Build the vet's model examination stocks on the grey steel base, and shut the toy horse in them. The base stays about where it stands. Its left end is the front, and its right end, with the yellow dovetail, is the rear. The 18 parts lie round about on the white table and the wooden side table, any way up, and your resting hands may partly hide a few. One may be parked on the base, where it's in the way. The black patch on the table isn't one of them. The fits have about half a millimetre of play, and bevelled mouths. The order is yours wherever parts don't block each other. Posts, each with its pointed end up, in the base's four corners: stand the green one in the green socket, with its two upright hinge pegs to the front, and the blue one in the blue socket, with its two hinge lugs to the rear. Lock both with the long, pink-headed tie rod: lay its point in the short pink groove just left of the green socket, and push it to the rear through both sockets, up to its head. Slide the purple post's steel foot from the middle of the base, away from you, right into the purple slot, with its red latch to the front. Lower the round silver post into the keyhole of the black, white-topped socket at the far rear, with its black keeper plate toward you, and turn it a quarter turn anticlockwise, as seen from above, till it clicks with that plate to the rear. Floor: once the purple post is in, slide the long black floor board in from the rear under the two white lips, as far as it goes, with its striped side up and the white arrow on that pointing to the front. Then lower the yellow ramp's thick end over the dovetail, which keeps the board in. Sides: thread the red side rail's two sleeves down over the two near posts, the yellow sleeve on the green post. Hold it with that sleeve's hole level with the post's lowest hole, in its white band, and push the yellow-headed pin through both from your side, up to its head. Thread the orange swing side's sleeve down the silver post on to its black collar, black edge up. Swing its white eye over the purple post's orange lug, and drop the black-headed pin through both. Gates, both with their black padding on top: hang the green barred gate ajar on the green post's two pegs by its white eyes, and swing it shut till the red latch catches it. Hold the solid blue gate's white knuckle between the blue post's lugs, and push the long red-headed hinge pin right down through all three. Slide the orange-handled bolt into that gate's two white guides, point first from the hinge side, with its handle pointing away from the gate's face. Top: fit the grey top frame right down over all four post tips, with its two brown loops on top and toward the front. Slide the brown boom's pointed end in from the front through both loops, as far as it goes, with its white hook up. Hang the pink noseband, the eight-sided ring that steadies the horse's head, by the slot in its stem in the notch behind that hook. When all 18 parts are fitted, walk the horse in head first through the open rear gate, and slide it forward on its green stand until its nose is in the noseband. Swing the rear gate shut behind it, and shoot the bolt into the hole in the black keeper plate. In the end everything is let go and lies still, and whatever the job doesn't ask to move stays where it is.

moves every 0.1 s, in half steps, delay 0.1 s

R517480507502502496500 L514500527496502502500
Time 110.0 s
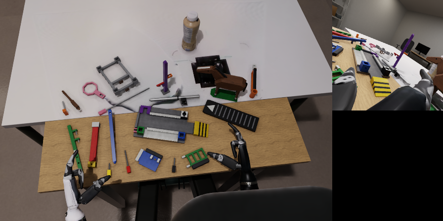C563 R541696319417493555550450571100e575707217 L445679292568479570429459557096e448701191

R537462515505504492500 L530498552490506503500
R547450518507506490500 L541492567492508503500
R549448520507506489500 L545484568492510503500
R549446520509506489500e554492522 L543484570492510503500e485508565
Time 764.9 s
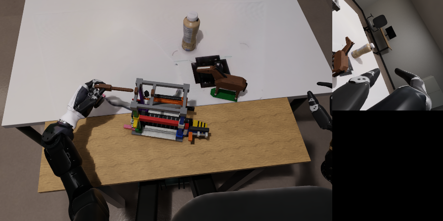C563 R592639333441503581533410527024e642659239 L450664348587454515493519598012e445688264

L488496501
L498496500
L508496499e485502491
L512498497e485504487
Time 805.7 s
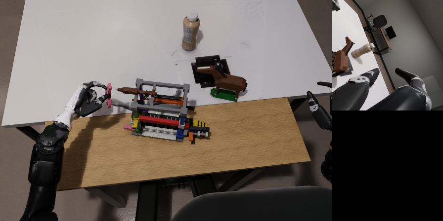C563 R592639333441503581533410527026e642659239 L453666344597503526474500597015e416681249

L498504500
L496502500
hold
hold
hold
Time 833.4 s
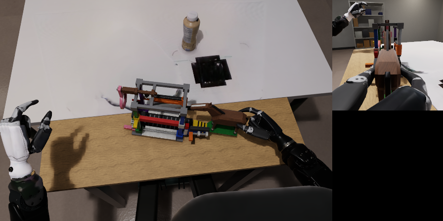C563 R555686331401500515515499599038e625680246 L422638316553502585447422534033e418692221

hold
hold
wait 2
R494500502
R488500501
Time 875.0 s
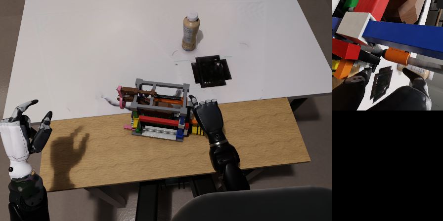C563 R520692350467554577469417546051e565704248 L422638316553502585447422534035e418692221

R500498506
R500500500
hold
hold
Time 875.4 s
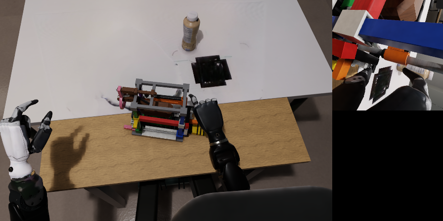C563 R520691350467554578470416545051e566704248 L422638316553502585447422534035e418692221

hold
R502498494
R503498488
R521482484
R540470479
R533476487
R518494495
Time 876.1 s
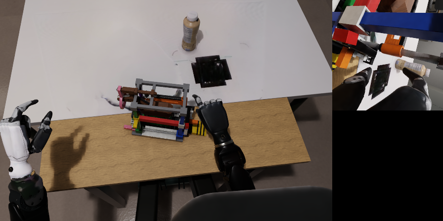C563 R525686347467553578470416544051e568704247 L422638316553502585447422534035e418692221

R502504498
R500504498
R500504500
R500504500
hold
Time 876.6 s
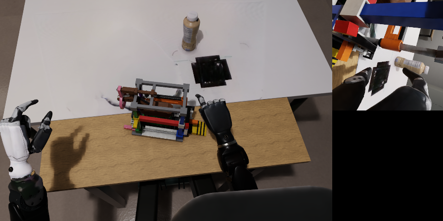C563 R525687347467554578470416545051e569704247 L422638316553502585447422534035e418692221

hold
hold
R534476499500502504500
R566448497499502508500
R592432501503504512500
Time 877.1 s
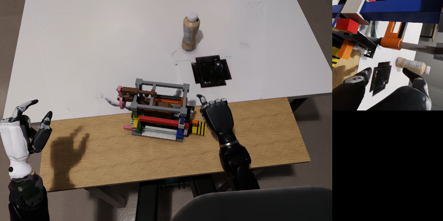C563 R530683346465554576473416547051e572704247 L422638316553502585447422534035e418692221

R594434501505504516500
R596438502504506522500
R596442502504506528500
R598446500506504531500
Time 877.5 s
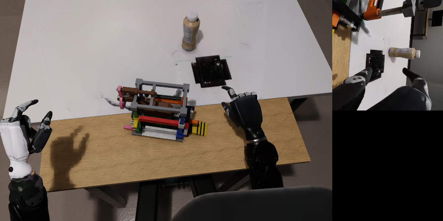C563 R550670346455544578492411546051e582703248 L422638316553502585447422534035e418692221

R599448496506504529500
R599446490508504527500
R596442483510502527500
R594442477514500525500
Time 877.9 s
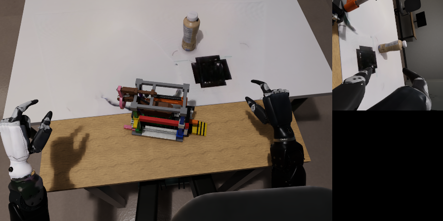C563 R565660344447532579509410543051e589702247 L422638316553502585447422534035e418692221

R592442473514500523500
R589442469514500521500
R585440465514500521500
R581436462517500519500
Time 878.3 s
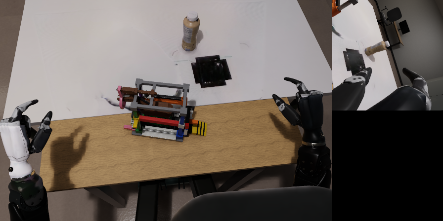C563 R583646337440512579527410533051e597700244 L422638316553502585447422534035e418692221

R579434460517500519500
R550458476511502511500
R521486492
hold
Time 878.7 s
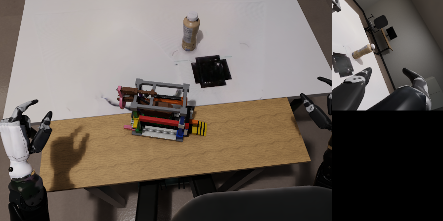C563 R591639333440503580532410528051e601699243 L422638316553502585447422534035e418692221

hold
hold
hold
hold
hold
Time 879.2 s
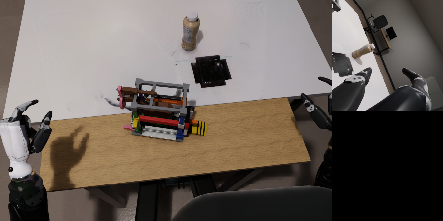C563 R591639333440503580533410527051e601699243 L422638316553502585447422534035e418692221

hold
hold
hold
hold
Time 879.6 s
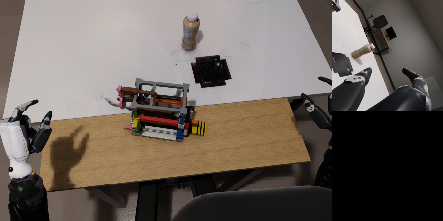C563 R591639333440503580533410527051e601699243 L422638316553502585447422534035e418692221

hold
hold
hold
hold
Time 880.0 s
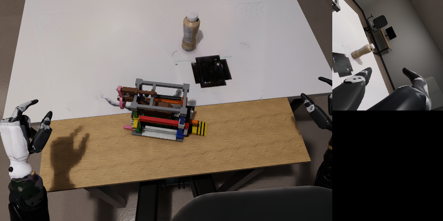C563 R591639333440503580533410527051e601699243 L422638316553502585447422534035e418692221

done
